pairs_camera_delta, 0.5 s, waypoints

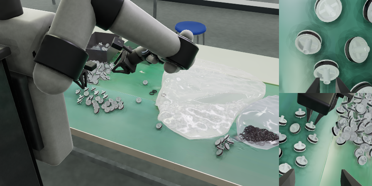R -99 -109 1151, -78 31 55, 16 -75 64, 41. L -254 -33 1252, 31 86 40, -45 50 -74, 14. Camera 692, 0 -83 -55

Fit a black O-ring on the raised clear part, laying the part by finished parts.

R: position x=+0 y=+0 z=+0 grip=+1 | L: position x=-1 y=-26 z=-21 rotation rx=-0.1 ry=+0.0 rz=+0.5 grip=+1
